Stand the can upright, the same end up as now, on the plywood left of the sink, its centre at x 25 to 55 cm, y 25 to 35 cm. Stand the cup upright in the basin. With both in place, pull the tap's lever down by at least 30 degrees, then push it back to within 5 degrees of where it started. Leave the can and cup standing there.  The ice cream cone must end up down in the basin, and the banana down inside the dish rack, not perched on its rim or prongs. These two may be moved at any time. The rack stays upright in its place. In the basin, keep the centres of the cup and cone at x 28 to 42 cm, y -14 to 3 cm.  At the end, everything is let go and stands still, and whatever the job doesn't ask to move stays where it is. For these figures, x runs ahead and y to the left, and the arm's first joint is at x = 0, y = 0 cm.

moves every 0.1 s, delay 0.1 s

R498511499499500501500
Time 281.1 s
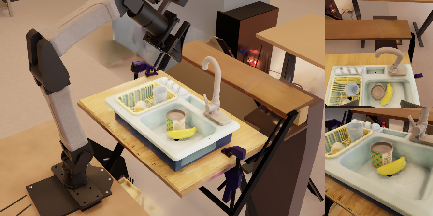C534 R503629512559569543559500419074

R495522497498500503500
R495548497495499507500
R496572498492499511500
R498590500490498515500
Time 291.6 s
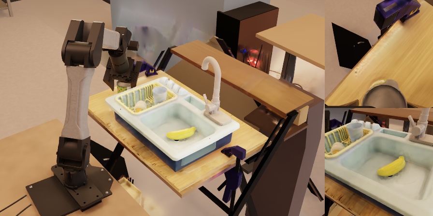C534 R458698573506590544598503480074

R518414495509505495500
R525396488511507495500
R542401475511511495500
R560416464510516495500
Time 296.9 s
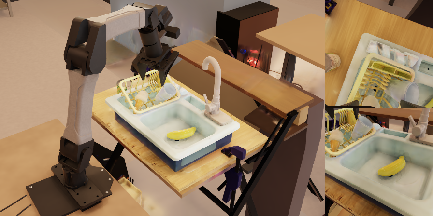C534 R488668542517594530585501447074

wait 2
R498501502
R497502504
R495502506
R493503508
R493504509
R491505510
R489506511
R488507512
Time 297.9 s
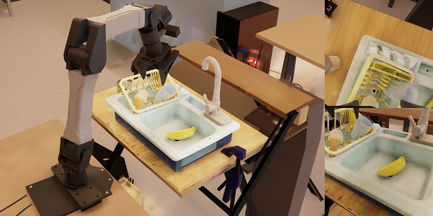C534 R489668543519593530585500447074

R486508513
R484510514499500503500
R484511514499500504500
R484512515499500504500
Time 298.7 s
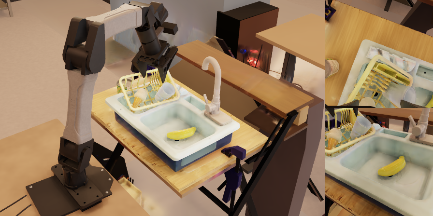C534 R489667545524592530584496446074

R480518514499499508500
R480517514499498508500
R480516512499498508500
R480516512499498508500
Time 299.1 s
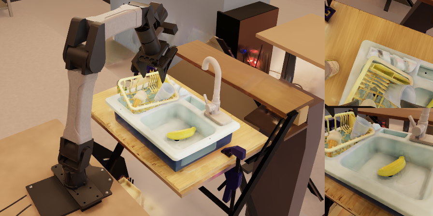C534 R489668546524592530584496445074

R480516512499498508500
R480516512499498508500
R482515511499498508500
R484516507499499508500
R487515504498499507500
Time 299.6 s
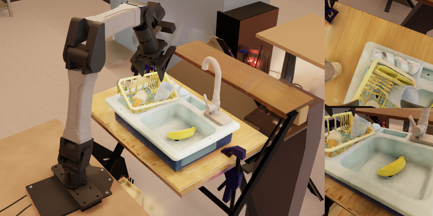C534 R487668548524592531584496446074

R488516502498499507500
R488516502498499507500
R489508501498499507500
R490500501498499507500
R492492501498499507500
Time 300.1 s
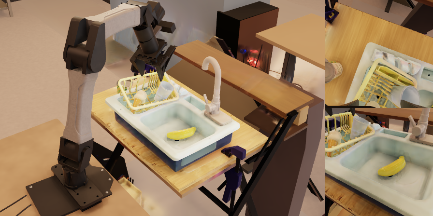C534 R487667548523593530584496445074

R494483501499499506500
R494481502504504508492
R493481503507510510492
R486487502510518516488
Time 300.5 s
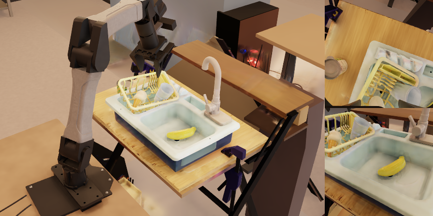C534 R485663549517594529583502444064

R484492501512525521490
R482493499513528523487
R480493498513529524493
R480489496511523520492
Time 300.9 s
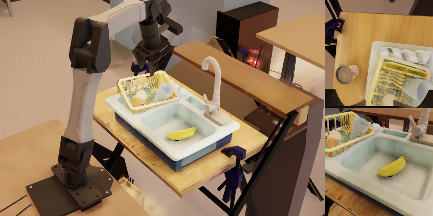C534 R482664551508594535563522426040

R482485496510519516500
R487485496508512510500
R490488494505507506500
R493490493504503503500
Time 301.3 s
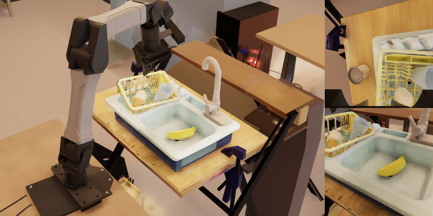C534 R479662552502592540548534419041

R495492492503502502500
R496491492
R497491492
R498491493
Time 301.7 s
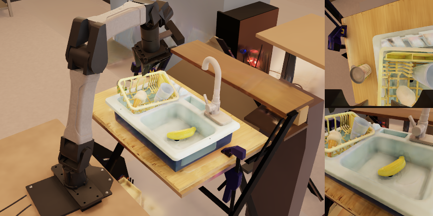C534 R478662551502591541546536419040

R498495496
R498500498
R499503499
R499503499
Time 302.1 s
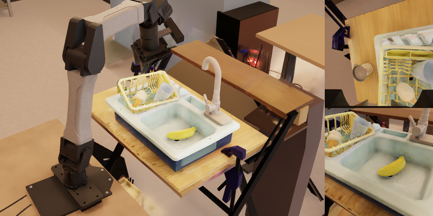C534 R477660550502590543546537419040

hold
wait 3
R499509503501501499500
R498516506502503499500
R497520507502504500500
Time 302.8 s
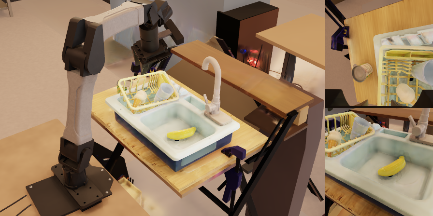C534 R478663551503590544545538419040

R497518507501504500500
R498513508501503499500
R498511509
R499506507
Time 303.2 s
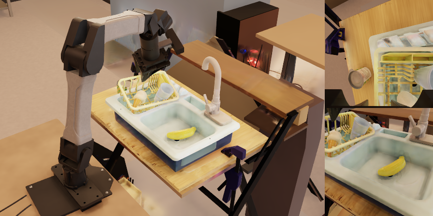C534 R478669553503589545541540418040

R499503503
R500501502
R500502502
R500502502
R500502502
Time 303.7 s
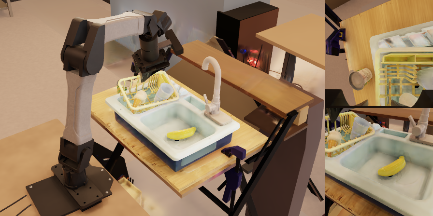C534 R477670553503589545541540418040

hold
hold
hold
hold
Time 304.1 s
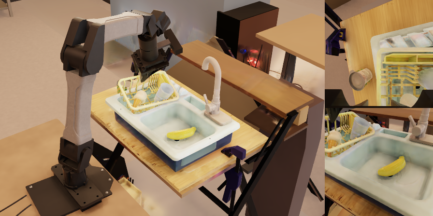C534 R477670554504589545542539418040

hold
hold
R499500501500499500460
R499499502500499500460
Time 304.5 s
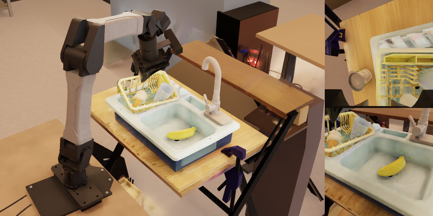C534 R477670554504589545542539418024

R499499502500500500476
R501499501500500500495
R501499501500500500495
R501499501500500500495
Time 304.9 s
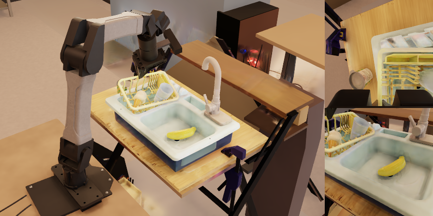C534 R477670554504589545542539418006

hold
hold
hold
hold
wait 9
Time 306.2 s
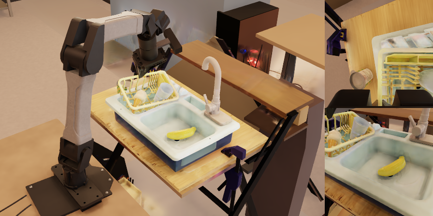C534 R477669554504589545542539418006

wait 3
R500500497500498499495
R500499494500496498495
R499499492499495497495
R498498489499493496495
R498497488500492496495
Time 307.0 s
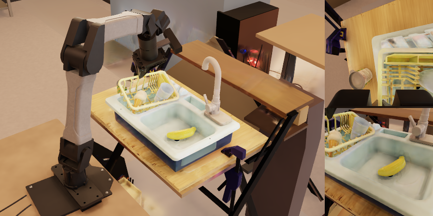C534 R477670553504589545545538419006

R498496486500491495495
R497495488500492496495
R496498488499493494495
R495500489498494493495
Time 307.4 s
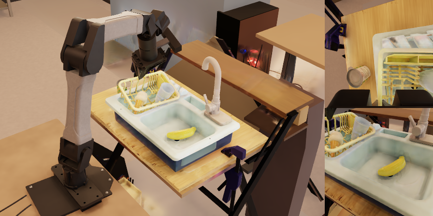C534 R477670552503590544550537422006

R496500489498495493495
R497503489497496492495
R497504490497497492495
R496506491496497492495
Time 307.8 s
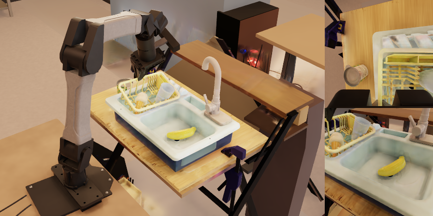C534 R476671552505591541554532422006

R498503491498498493495
R498504492498498493495
R498505493497498493495
R497506493496498493495
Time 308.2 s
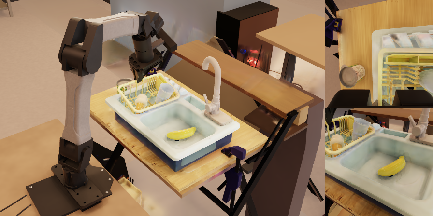C534 R475673552509592539556527422006

R498504493497498494495
R497506494497498495495
R497508494496499494495
R496511495496499494495
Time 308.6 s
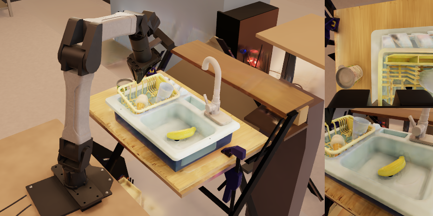C534 R475674552513592536558522422006

R497510494496499496495
R497511493496499496495
R498513494495500496495
R496515495494499496495
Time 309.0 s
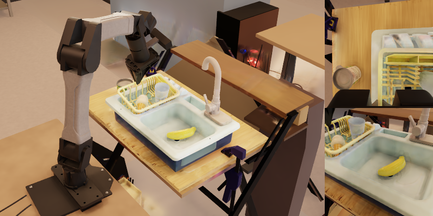C534 R475675552517592534560518422006

R496514495495500497495
R497516495494500497495
R498518495493500497495
R498518495493500497495
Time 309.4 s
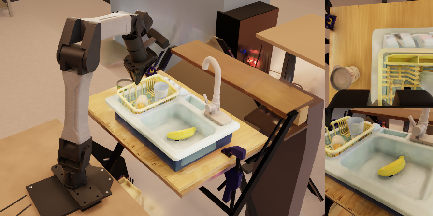C534 R474677552521593531561513422006

R498515495495501498495
R499511495497501498495
R499508495
R498509494
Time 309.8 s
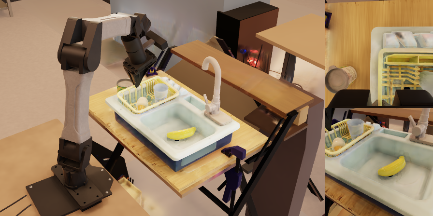C534 R474678552522593529561509422006

R497509495
R497509494
R497506495
R499502497
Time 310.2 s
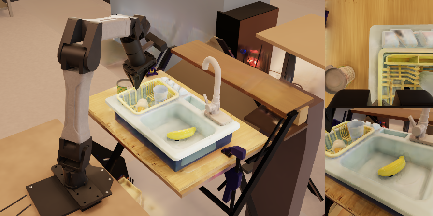C534 R473681551522594527561508421006

hold
hold
hold
R501498501500500500519
R501497502500500500519
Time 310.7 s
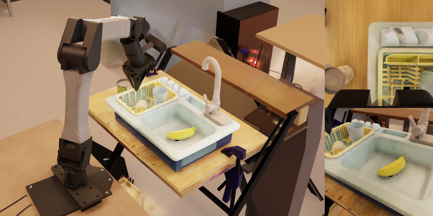C534 R473681551523594526561507421008

R501489503500500500518
R500482503
R502470505502500500509
R504462508503500500509
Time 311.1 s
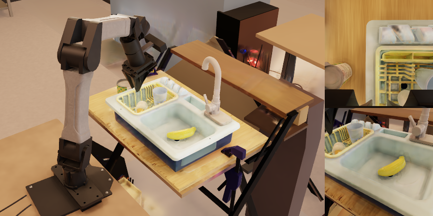C534 R473678550522594524561506421031

R512458502502503499523
R520457496502507499518
R530475486500514498517
R541492477498520498506
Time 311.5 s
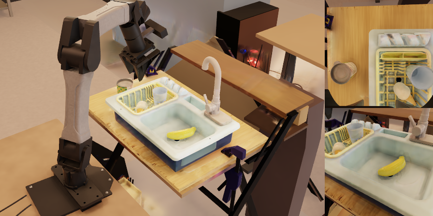C534 R476665549525594525557506418058

R543503473496522499511
R541505474495522499506
R532505481496517499507
R525505489497513499500
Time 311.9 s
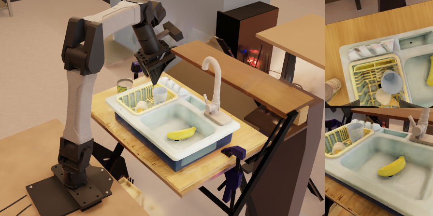C534 R489666539532594514538501407070

R515503496498508500500
R509501500499505500500
R506499502
R506498502
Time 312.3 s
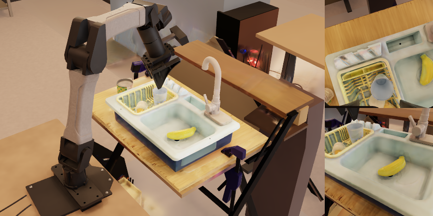C534 R491667538534594511532499405071

R505498502
R505498502
R504499502
R503501501
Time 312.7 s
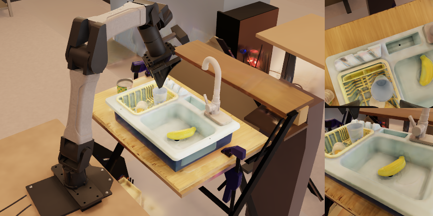C534 R493666538534594510531499405071

hold
hold
hold
hold
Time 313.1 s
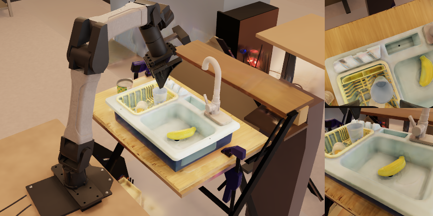C534 R493666538534594510531499405071

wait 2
R500509497
R500519493
R501527492
R498527490
R500519496
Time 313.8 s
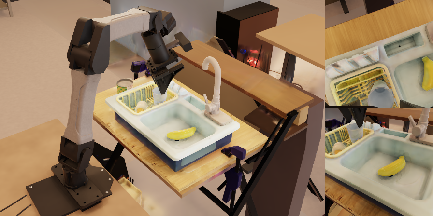C534 R495674538533594509529499404071

R500517499
R498512498500497501500
R496509496499497502500
R496507496499497502500
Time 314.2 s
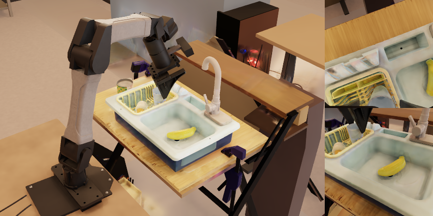C534 R496676538534593510528500404071

R495506496499497502500
R495506496499497501500
R495506496499497501500
R496504496
